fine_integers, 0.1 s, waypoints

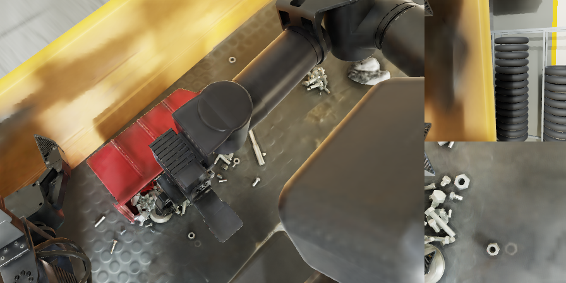R 304 34 33, 8 -2 -100, 5 100 -1, 77. L 485 225 270, 95 -16 -28, -16 -99 2, 103. Camera 117 129 789, 29 -27 -92, -67 -74 0
30368,3417,3318,758,30558,-225,7710,48457,22507,27016,24177,-1784,18186,10300

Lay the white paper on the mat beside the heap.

29976,3476,4968,752,30506,-186,6886,48457,22507,27016,24177,-1784,18186,10300
